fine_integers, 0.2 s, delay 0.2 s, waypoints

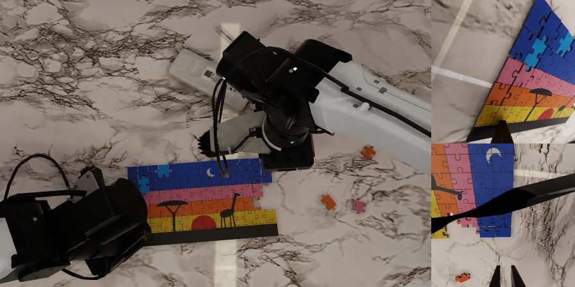R 257 -103 59, 0 0 -100, 100 9 0, 10. L 144 87 17, 20 -44 -88, 52 -71 47, 0. Camera -2 -4 859, 32 -1 -95, 2 -100 2
25726,-10253,5918,-21184,-23119,-6,1029,14399,8720,1654,25212,7954,842,0

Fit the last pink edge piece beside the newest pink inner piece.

21839,-17083,5801,-22226,-22031,137,1658,14183,9288,1094,25468,8002,728,0
